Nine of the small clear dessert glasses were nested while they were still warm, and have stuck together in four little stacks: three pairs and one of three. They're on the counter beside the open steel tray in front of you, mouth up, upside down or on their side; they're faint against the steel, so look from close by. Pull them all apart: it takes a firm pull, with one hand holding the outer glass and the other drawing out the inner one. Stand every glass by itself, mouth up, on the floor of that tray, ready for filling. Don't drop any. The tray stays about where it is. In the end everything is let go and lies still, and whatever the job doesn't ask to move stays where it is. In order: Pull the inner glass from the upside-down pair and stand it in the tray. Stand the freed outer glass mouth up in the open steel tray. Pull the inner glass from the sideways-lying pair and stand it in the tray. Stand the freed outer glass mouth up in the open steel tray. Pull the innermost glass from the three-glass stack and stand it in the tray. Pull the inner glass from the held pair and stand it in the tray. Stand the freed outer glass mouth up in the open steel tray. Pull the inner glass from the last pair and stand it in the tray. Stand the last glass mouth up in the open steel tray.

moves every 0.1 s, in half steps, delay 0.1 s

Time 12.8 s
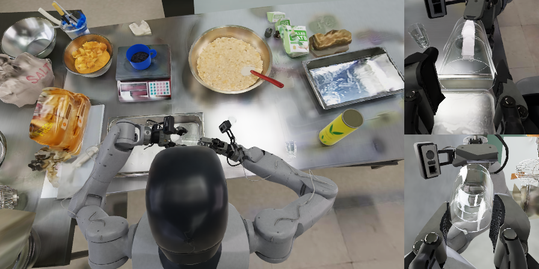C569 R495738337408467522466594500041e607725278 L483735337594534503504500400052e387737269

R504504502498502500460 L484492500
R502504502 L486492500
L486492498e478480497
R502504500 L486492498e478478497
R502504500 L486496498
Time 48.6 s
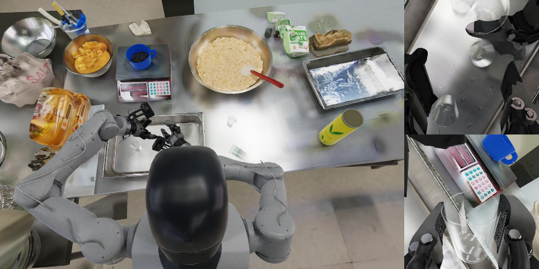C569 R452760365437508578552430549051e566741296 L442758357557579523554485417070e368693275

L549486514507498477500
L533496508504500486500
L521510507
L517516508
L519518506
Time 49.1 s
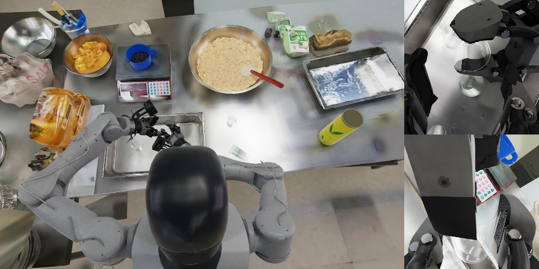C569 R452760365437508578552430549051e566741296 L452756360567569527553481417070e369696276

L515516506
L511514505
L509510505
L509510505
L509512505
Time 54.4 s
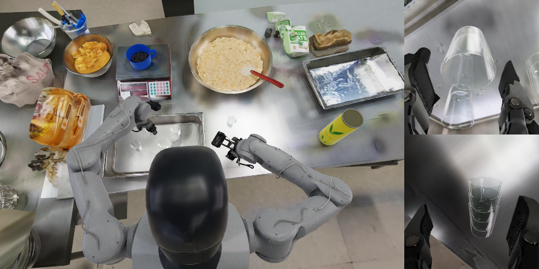C569 R534778338476594526551489585081e612716276 L429789369501600500588499453065e397698302

R540504501489506495500 Le503488504
R528502500493504495500 L498480502
R523504497490502497500 L500462504
R522502501492502497500 L500460502
R518502500494502497500e503482504 L500468502
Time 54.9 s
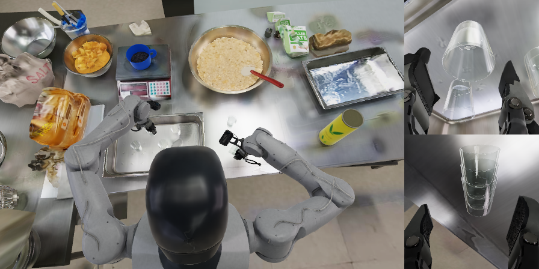C569 R543780337482597515553496585081e613715276 L428786369500600499588500453065e397695302

R514500500496502498500e503480506 L500474502
R514500500496502498500 L500478502
R512502500496502498500 L500482502
R510504499 L502484500
R508502497496500498500 L502482500e500478502
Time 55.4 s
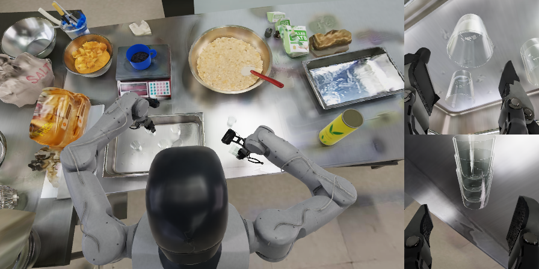C569 R546780337484598512555498584081e614712276 L428780369500600499588500453065e395692302

R510502497 L500482502e502476502
R506502499496500500500e503482504 L496488503
Re501482506 L500494500
R506498503
hold
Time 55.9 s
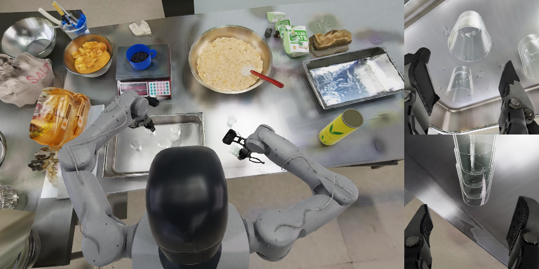C569 R548780336485598510554500584081e614710277 L428778369500600499588499453065e395689302

hold
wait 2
R497524506
R495548509500498500500
R491560505
R488562502498496500500
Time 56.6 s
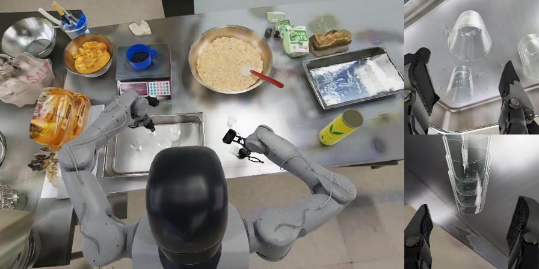C569 R548786338485598511554499584081e613712278 L428778369500600499588499453065e395689302

R488562502
R488562500
R490546499 Le506486503
R492532497 Le508484503
R494516497500500500460
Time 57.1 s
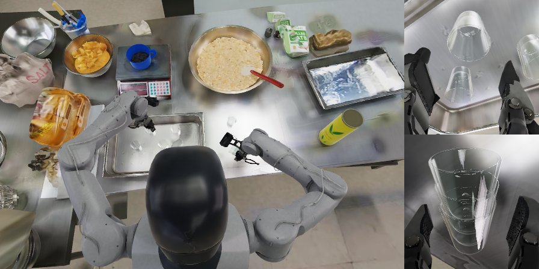C569 R546799340485598510553500585081e610716281 L428778369501600499589499454065e396688302

R497506496500500500460
R498502498500498500460
R498502500500498500460
R498502500500500500460
R498502500500500500460
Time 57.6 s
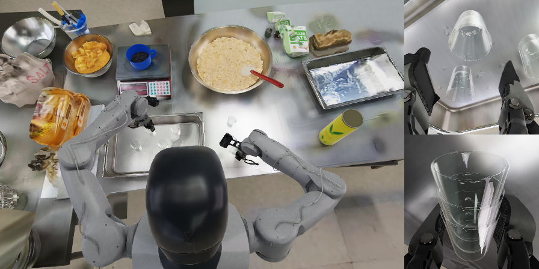C569 R545800339485598510553500585051e610717281 L428778369500600499588499453065e396687302

R498472500504496502490 L504496499502500496500
R496440500507494505490 L506490497503498492500
R498422504511494507490 L503486494503498492500
R499448508509496505490 L500490498
R478462511511494507490 L504488497503498492500
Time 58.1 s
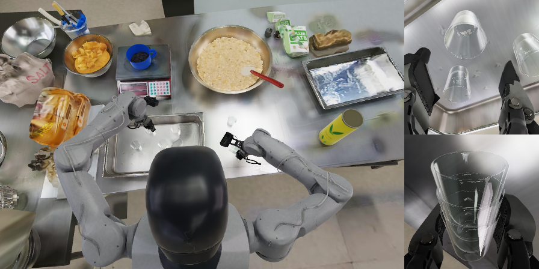C569 R545790339481597513550498586051e612713278 L429776368504600501588497453065e393686301

R452460514515488512490 L509482493505498489500
R462468511511492507490 L502486496505498493500
R460478513513492508490 L505486495503498492500
R443478517517488512490 L507482493505498489500
R430478515516488514490 L507478493506496487500
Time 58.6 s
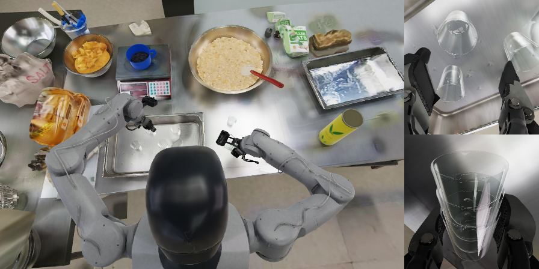C569 R534783342471593523544491590051e612713279 L431772367513599505588491454065e388685297

R430482515515488512490 L507478491506496487500
R428482515515488512490 L509476493506498487500
R427480517515488512490 L507476493506498487500
R428482515515488512490 L507478493508498487500
R430482515515490512490 L507478491506498487500
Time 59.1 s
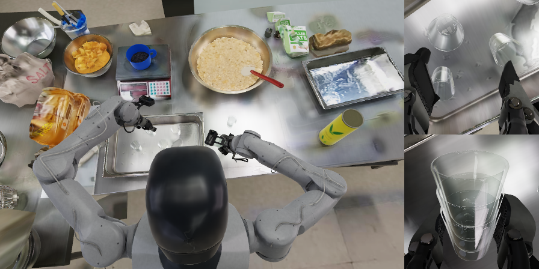C569 R517778347459585532536483592051e608716283 L433767365525596511588483456065e381684291

R430482515515490512490 L507478491506498487500
R428484515515488512490 L509478493506498487500
R428484513513488512490 L509478491506498487500
R430484513513488510490 L507478491506498487500
R430484513515488510490e467530518 L507478491506496487500
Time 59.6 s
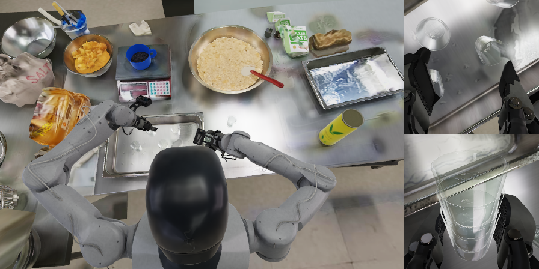C569 R501774351448576538529474592051e602720289 L436761362536592516586474456065e375684285

R428484513515488512490e466532516 L507478491506496487500
R428482513512490514490 L507480491506498487505
R430480515515490512490 L507480491506498487505
R428480515515490512490 L507482489506498487500
R428482513513488512490 L507482489506498487500
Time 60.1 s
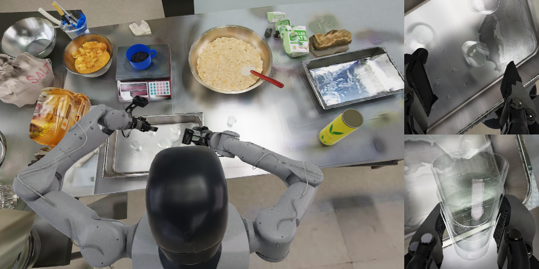C569 R485770355438566542524465590051e594725293 L438756361546586522584467456069e371685279

R428484513515488512490 L505482489505498489500
R430484513515490512490 L507482489505498489500
R430482511513490512490 L507480489504498486500
R428482513513488512490 L507482489504498486500
R455488506509492507490 L503490494503498492500
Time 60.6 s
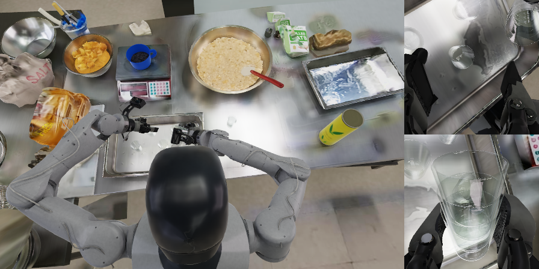C569 R469767359428554543520456588051e585729297 L440751358555579527580460455070e368685274

R461488507507494505490e473514505 L503492494503498494500
R458486511509494507490e469516506 L503488494503498492500
R455486508509494509490 L503490492503498492500
R471492502505496505490 L500496496
R478492501503496504490 L502496496500500496500
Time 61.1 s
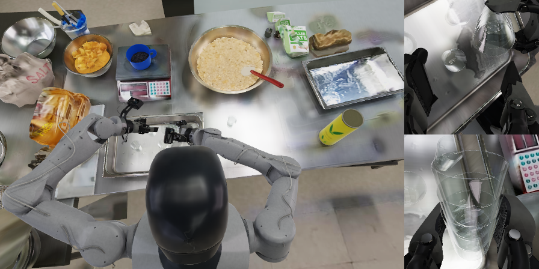C569 R459764362423547543518450585051e578731300 L441748357559575530578456455070e366686270

R475492503503496504490 L502494496501500494500
R475494503504496502490 L500496496
R478492501506496503490 L500498496500498496500
R481490504505498505490 L500496498
R481492504 L500498498502498498500
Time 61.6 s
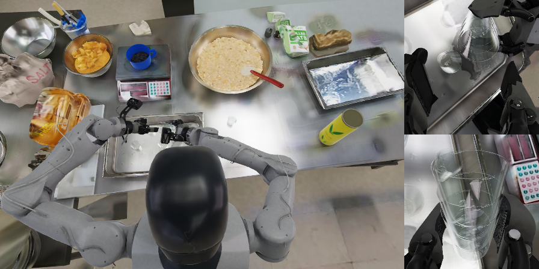C569 R454763363420543542517448584051e575732301 L442747356562572531576453455070e365686268

R482494502504498502490 L500496498502500496500
R482492502 L500498496
R490494501
R494494501
R496494500
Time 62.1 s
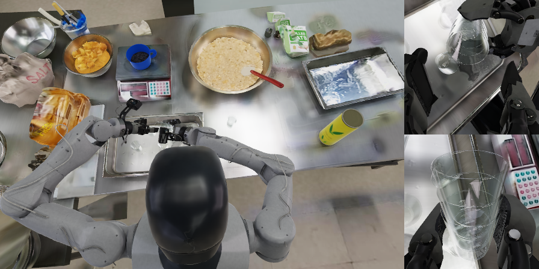C569 R452763363420542542516447583051e573732301 L443746356563571531575453454070e365686268

R496494500
R496494500
R496494500
R496494500
R496496500
R496496500
R498496500
R498496500
R498496500
R498496500
R498496500
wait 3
L513514508
L526528515
L532538516
L530540516
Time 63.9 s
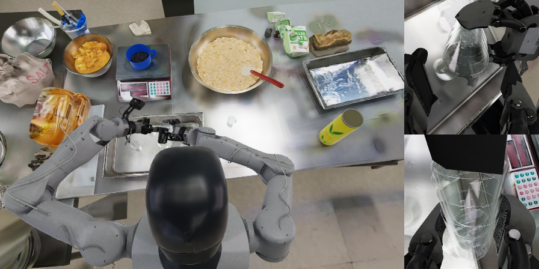C569 R451763363419541542516447583051e573732301 L447750358564570532575452455070e366687271

L523532511
L515524508
L507514505498500500460
L502506500498500500460
L498502500500500500460
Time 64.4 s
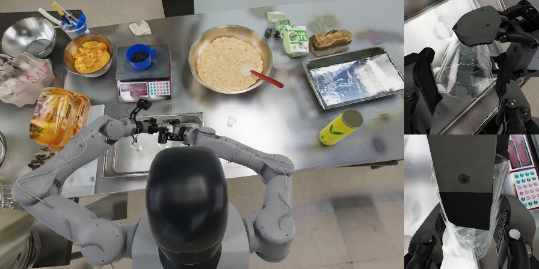C569 R451762363419541542516447583051e573732301 L450754360564570532575452455055e369689276

L500502498500502500460
L502502498500502500460
L502502498500500500460
L495494495
L491488493
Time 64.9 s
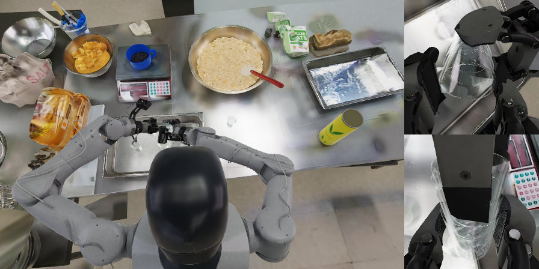C569 R451762363419541542516447583051e573732301 L450754360564570532575452455051e368689275

L487486492
R503504504 L485484492
R507506507 L483480492
R511510509 L483478494
R517514512 L469464488
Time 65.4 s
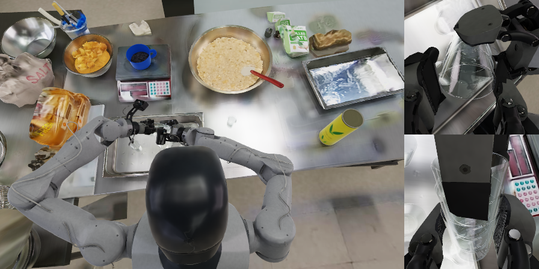C569 R448759361417539540515447583051e572732302 L447751358564571531575452455051e367687272

R520518515 L456450482
R513512510 L471466490
R500504500 L494486499
R500504498 L502496500
R500504498
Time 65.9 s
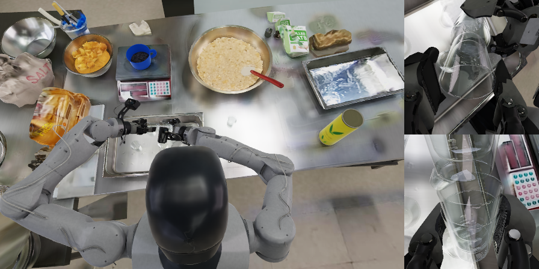C569 R451762364419541543517447583051e573732302 L441745356564571532576452456051e364686267

R500504498
R500504498
R499502496
R498502498
R500502498
hold
R500504498
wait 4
L492512485495502511490
L484524468491504523490
L485532460488506529490
L485538458486506531490
L485540458488506531490
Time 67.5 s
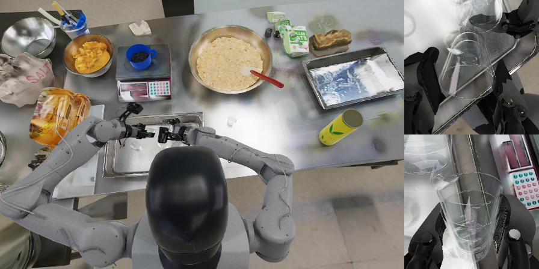C569 R451762363419541543517447583051e573732302 L438751348549584523582464457051e365685268

L485540456488506531490
L485540456486506532490
L485540458486506532490
L485540458486506531490
L485542456486506531490
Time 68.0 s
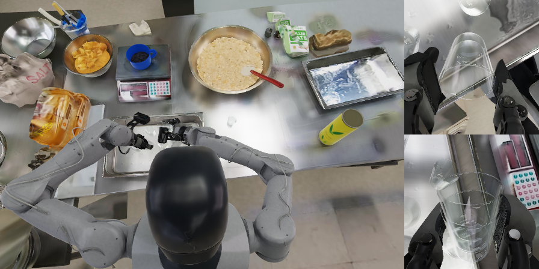C569 R451762363419541543517447583051e573732301 L433762337523597510588483456051e368683273

L487544460486506532490e520508535
L488544464486506532490e525508543
L494552469489504521490
L493558475494502513490
L492566483497500506490
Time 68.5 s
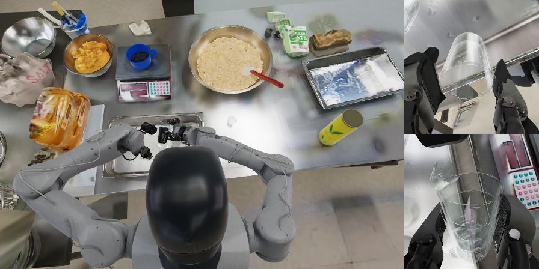C569 R451762363419541543517447583051e573732301 L430773330501600500589500454051e372685281

L497562490
L497542494
L498534498
L498534500
L497534496
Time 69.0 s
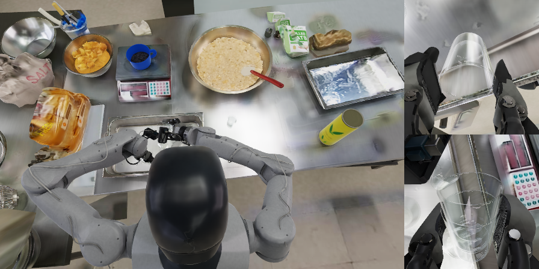C569 R451762363419541543517447583051e573732301 L430783329501600500588500453051e373688283

L496528498
L498522500
L498516498
L498514498
L496516498
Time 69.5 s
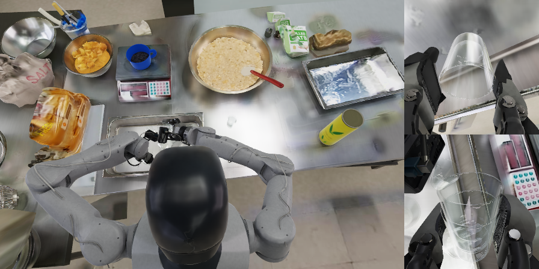C569 R451762363419541543517447583051e573732301 L430788328501600500588499453051e374690284

L496520500
L498520498
L498512498498500502516
L498506498500500502516
L496504500500500500513
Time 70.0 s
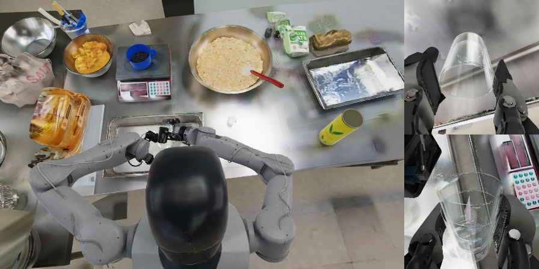C569 R451762363419541543517447583051e573732301 L430791329500600500588500453062e375691285

L498504498
L496504498
L496504498
L498504498
L498504498
L498504498
L498504498
L498504498
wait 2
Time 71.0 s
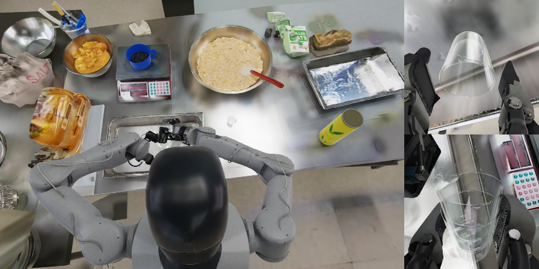C569 R451762363419541543517447583051e573732301 L430791328500600500588500453065e375691284

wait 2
L498458502
L500414502
L511408522507498489500
L518426534511498479500
L519444543511496473500
L522452549514496468500
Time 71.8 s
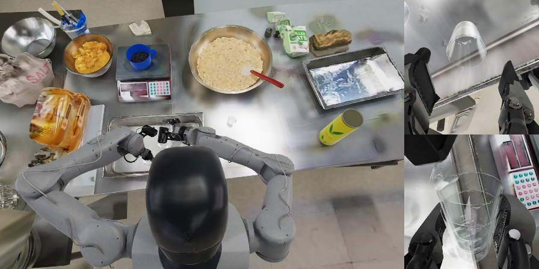C569 R451762363419541543517447583051e573732301 L432775331510599502588492454065e371687279

L520456551514494468500
L518458547512494467500
L520458547512496467500e489516478
L518460547512494469500e490518483
L522460547512494467505
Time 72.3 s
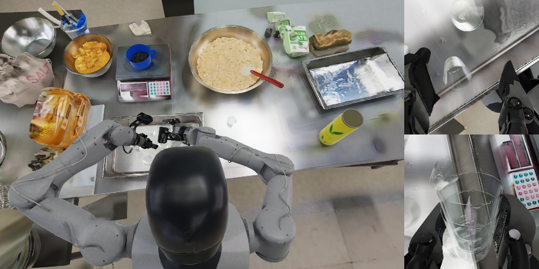C569 R451762363419541543517447583051e573732301 L438764343539591515584471455065e367688273

L520460547512494467505
L518460547512494467505
L519460545512496467500
L523472543511496473500
L527484542509496477500
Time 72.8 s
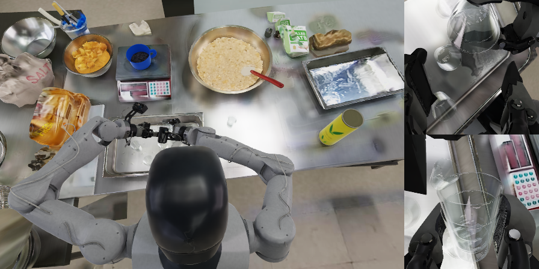C569 R451762363419541543517447583051e573732301 L445754355563573526575453453071e367691272

L539510529504498486500
L539532523
L535530512
L521522507
L508510503500500500460
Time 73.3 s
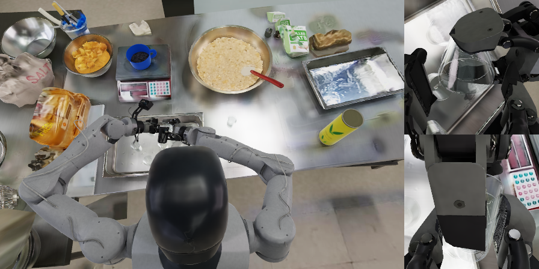C569 R451762363419541543517447583051e573732301 L453757362568567529571448453071e370694277

L502504500500500500460e502512500
L500500502500500500460
L502498500500502500460
L500498500500500500460
L500498500500500500460
